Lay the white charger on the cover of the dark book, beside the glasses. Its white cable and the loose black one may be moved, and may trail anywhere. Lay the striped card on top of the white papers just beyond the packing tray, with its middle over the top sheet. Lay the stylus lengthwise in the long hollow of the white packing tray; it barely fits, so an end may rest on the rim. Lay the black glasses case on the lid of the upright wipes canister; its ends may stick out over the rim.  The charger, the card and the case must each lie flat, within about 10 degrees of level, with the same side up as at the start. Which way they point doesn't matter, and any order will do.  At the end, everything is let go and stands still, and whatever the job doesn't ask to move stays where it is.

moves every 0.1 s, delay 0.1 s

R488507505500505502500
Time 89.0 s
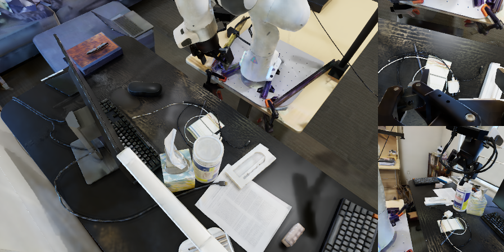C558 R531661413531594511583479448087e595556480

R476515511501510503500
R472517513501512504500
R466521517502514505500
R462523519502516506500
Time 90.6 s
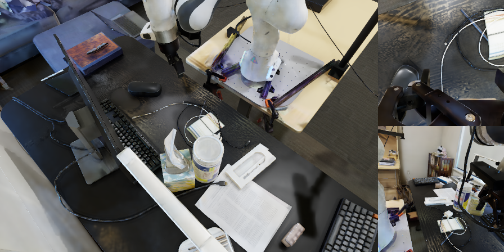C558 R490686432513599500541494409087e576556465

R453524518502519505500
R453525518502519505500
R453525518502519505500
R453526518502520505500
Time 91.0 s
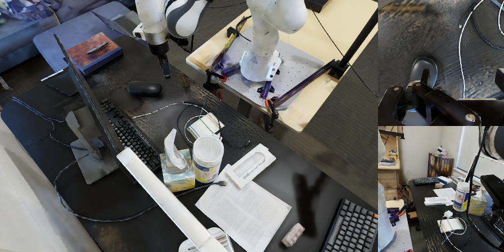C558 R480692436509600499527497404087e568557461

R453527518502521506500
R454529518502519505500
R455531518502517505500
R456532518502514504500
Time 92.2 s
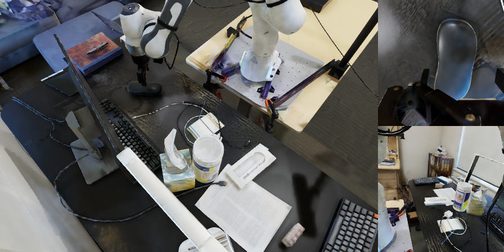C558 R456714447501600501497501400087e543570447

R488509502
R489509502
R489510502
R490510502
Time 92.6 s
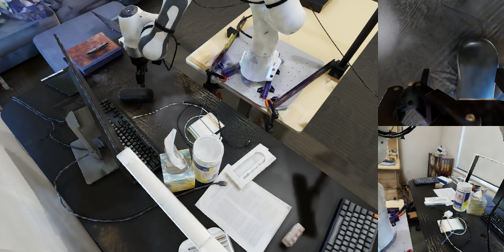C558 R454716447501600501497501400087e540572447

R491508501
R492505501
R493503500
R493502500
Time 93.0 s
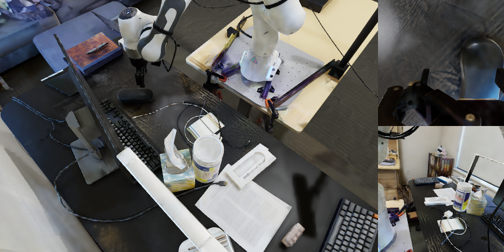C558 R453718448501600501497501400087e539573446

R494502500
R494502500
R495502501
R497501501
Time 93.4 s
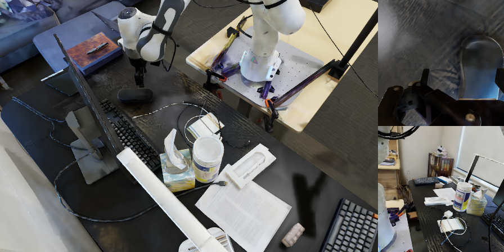C558 R452718448500600500498500400087e538574447

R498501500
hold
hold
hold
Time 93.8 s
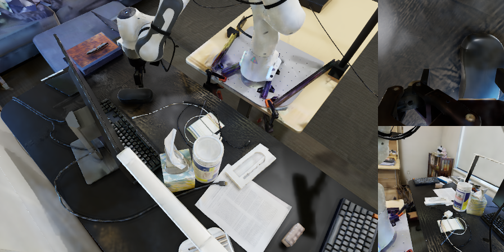C558 R451719448500600500498500400087e538574447

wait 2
R491501489
R482503477500499500500
R481504476
R480507474500499499500
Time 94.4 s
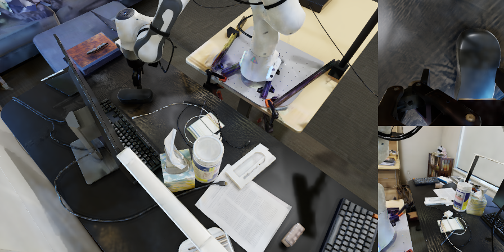C558 R449718445499600500500500400087e537575446

R480509475
R485514480501500498500
R489518484
R495522491501502498500
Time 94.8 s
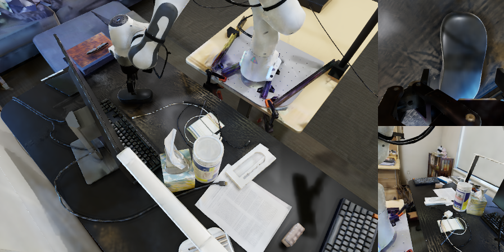C558 R443721438498600499503499400087e533579443

R498524495501502498500
R499524498501502499500
R498523499
R498517499
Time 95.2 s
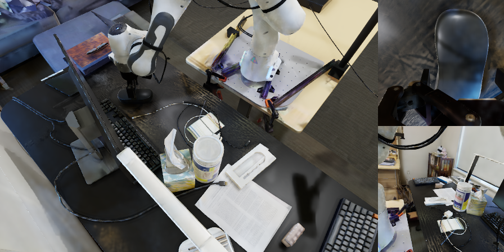C558 R443728437500600499503499400087e530584441

R497515500
R497512500
R497511500
R498511500
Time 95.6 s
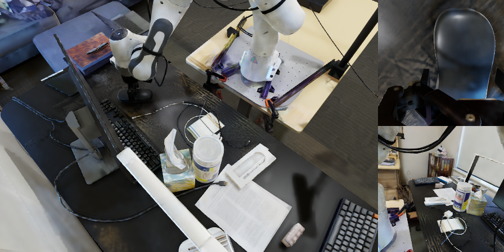C558 R442732437500600500502500400087e527587440

R498511499
R498510499
R498510499
R498507500
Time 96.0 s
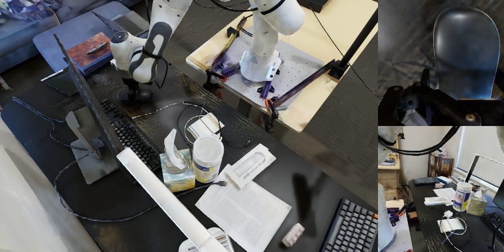C558 R442735436500600500502500400087e526588440

R498504500
R499501500500500500460
R499500500500500500460
R499500499500500500460
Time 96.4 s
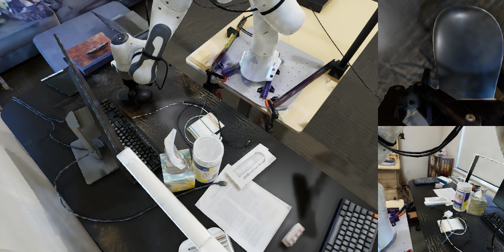C558 R442737436500600500501500400080e525590440

R499500500500500500460
R500500500500500500460
R500500500500500500460
R500500500500500500460
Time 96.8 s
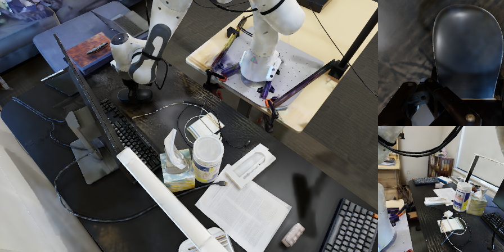C558 R442737436499600500501500400066e526589440

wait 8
R501481499
R503463498
R506441497
R511424496
R525417492501499498490
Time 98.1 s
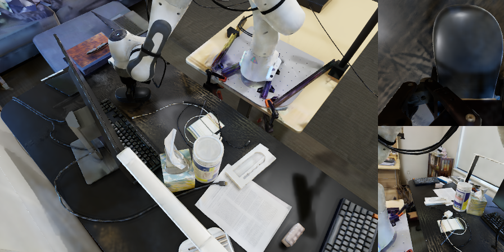C558 R439728435498600499503499400066e529585441

R529437494
R540441490501498497490
R547453489502492498490
R550458487502486498490
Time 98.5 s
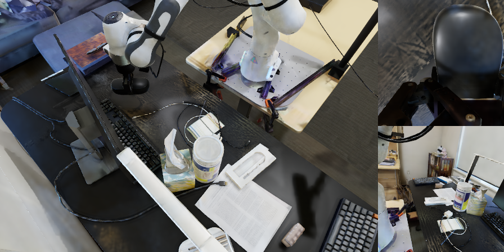C558 R442712431498600498506498400066e538576443

R554463484502482498490
R556466482502480498490
R556469482501479498490
R557471482501479498490
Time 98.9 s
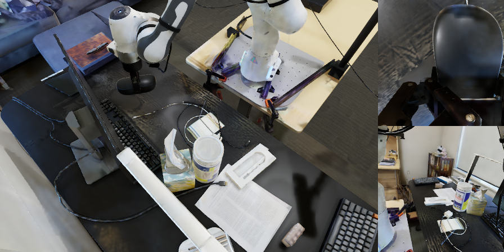C558 R452703425498600500523500403066e547568445

R557472481500479498490
R557472481500479499490
R556473481500479499490
R556473482501479499490
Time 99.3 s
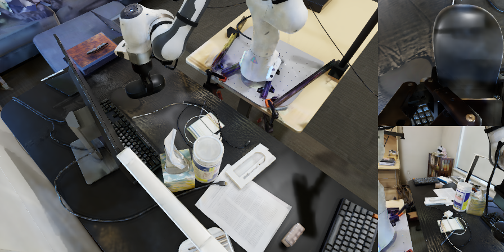C558 R465696416499600499545500411066e557562449

R556473482501479499490
R555473482501479499490
R555474482500479499490
R554474483500479499490
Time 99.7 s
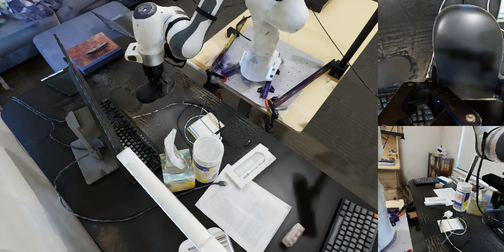C558 R476691409499600500560500420066e565559452

R554475484501479499490
R553475485501479499490
R553475484501479500490
R552475485501479500490
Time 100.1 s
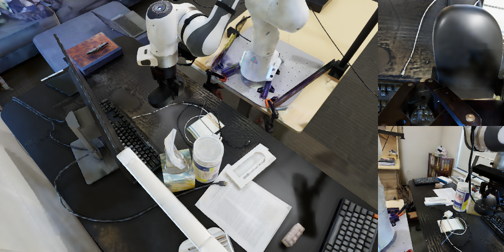C558 R489685400499600499577500437066e573556457

R551476484501479500490
R550477484501479500490
R547478482501478500490
R545480480501477500490
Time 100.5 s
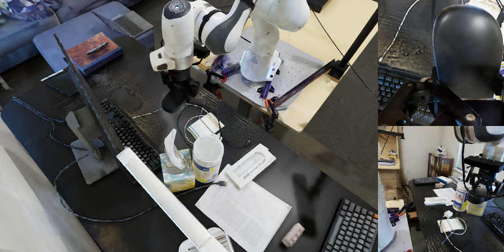C558 R500679393499600499588500452066e579555461

R542482477501478500490
R539484474501479500490
R536485473501481500490
R531486469501484499490
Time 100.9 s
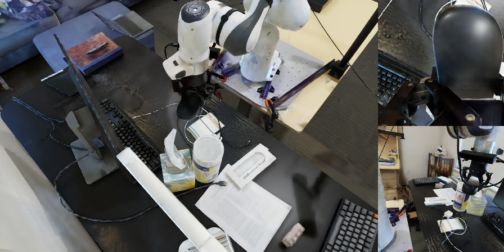C558 R510675383499600499596501472066e582555463

R526487464501486499490
R522489461501488499490
R518494457501489498490
R514498455502490498490
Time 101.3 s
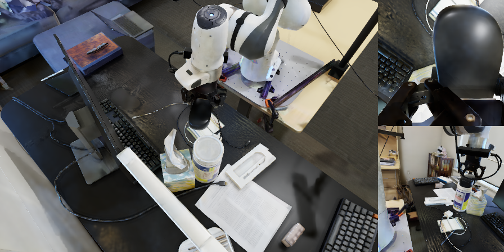C558 R518672372498600498599502486066e583555461

R511501454502490498490
R509503452502490498490
R509504451502489497490
R508504452503489497490
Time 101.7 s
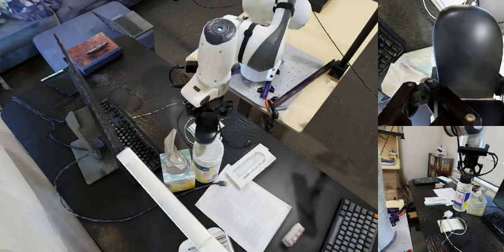C558 R521672358498600498600502497066e579556453

R506503466503492498490
R505510475502495498490
R504516483502497498490
R504519487502498499490
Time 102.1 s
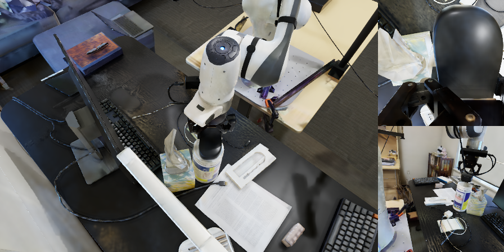C558 R522675347499600499600501505066e575559444

R503519488
R503514489500498500490
R502511492
R502509495
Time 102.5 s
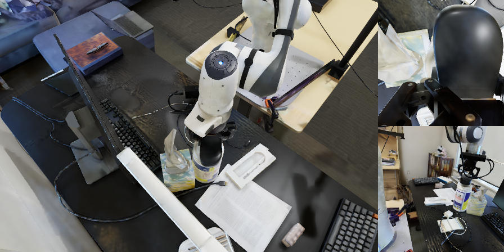C558 R523680345500600500600500506066e573560440

R502508497
R502508498
R502507499
R503507499
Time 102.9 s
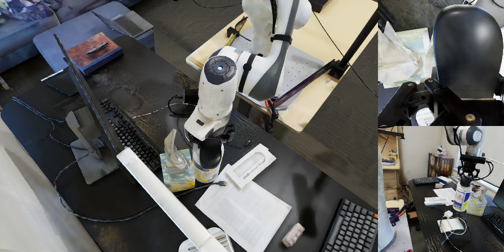C558 R523683344500600499600500506066e572561438

R503508500
R503506500
R503504501
R503502501
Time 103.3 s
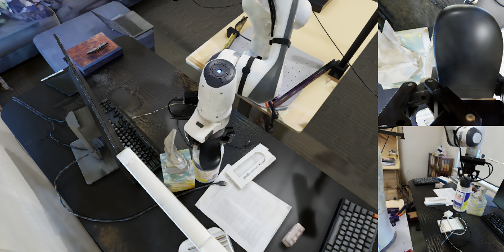C558 R523684344500600499600500507066e572562437

R503502502
R503502502
R503502502
R503502502
R503502502
R502502502
R502502503
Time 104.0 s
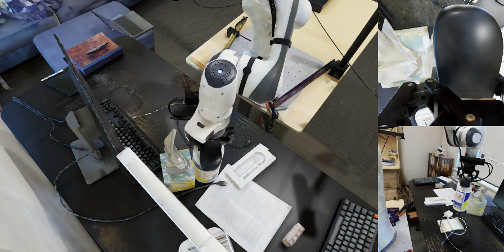C558 R523684343499600499600501507066e572562437

R502502503
R502502504
R501502504
R501502504
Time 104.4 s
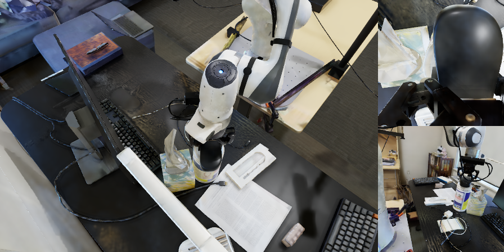C558 R523684343499600499600501507066e572562437

R502502503
R502502503
R502502503
R502501503501500499521
R502501503501500499521
R502501503501500499521
R501499501501500500515
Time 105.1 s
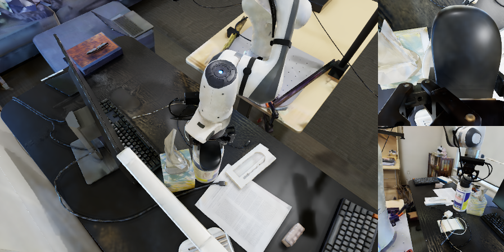C558 R523685344500600500600500507076e572562437

R499495498500500500507
R498493497
R497476505
R497458513
